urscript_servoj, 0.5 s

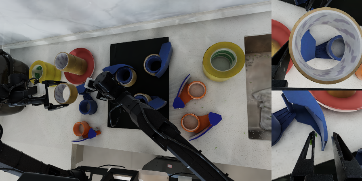R joints 49 155 -124 -12 9 -22, 401 217 62, 33 82 -47, 92 -38 -1, 25. L joints 21 108 -86 58 -50 99, 355 320 166, 13 -68 -72, -97 -23 4, 92. Camera 277 -211 719, 12 34 -93, -3 -94 -34
servoj([0.8536, 2.6970, -2.1575, -0.2112, 0.1593, -0.3840]) # right
rq_move(191) # right
servoj([0.3633, 1.8778, -1.4985, 1.0118, -0.8674, 1.7248]) # left
rq_move(23) # left

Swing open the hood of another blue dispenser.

servoj([0.7572, 2.2918, -1.5757, -0.4034, 0.2497, -0.4069]) # right
rq_move(189) # right
servoj([0.3674, 2.0379, -2.0542, 1.0367, -0.8605, 1.1842]) # left
rq_move(125) # left
